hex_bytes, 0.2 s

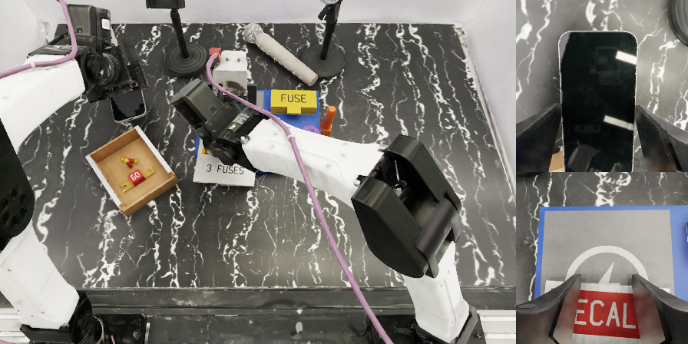R -55 615 420, 2 53 85, 100 2 -4, 50. L -296 625 496, -15 76 63, 95 -5 30, 71. Camera 717, 0 91 42, 100 0 0

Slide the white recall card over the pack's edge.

91581079B8058217A371A800800800800800800ACF
